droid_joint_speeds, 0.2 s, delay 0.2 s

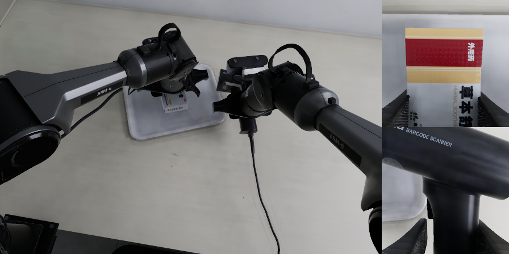R joints 37 112 -73 -3 37 14, 381 -109 79, 31 9 -95, 30 -96 0, 44. L joints -39 127 -98 18 59 -68, 413 76 70, 29 16 -94, 39 -92 -3, 54. Camera 76 -38 615, 40 7 -91, 18 -98 0

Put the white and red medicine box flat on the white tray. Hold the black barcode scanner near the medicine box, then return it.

[0.00, -0.01, 0.00, 0.00, 0.00, 0.00, 0.60, 0.01, 0.01, 0.00, 0.00, -0.01, 0.01, 0.49]
